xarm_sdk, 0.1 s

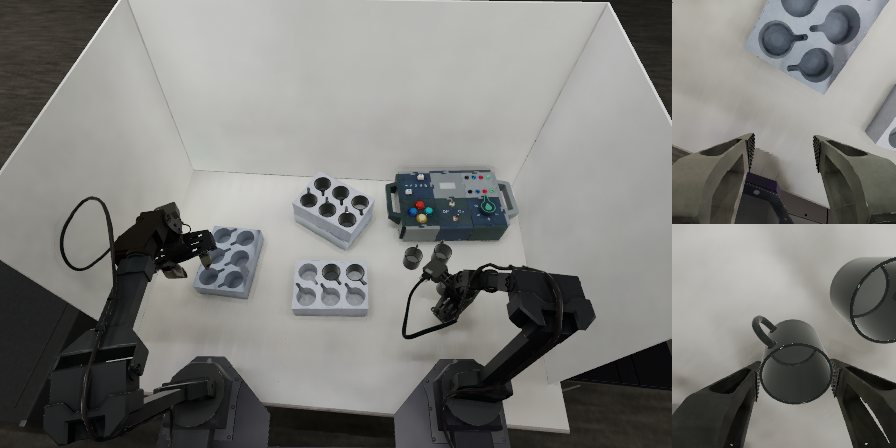R 225 -317 51, 2 0 -100, 65 -76 1, 50. L 263 323 242, 1 -1 -100, 39 -92 1, 46. Camera -104 -24 1030, 53 2 -85, 0 -100 -2
right.set_servo_cartesian([224.7, -316.8, 50.7, 179.3, -1.0, 40.7])
right.set_gripper_position(632)
left.set_servo_cartesian([262.5, 323.3, 242.0, 179.5, -0.3, 22.9])
left.set_gripper_position(578)

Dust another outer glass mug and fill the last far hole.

right.set_servo_cartesian([224.7, -316.7, 60.2, 179.3, -1.0, 40.7])
right.set_gripper_position(455)
left.set_servo_cartesian([262.5, 323.2, 242.1, 179.5, -0.2, 23.0])
left.set_gripper_position(580)
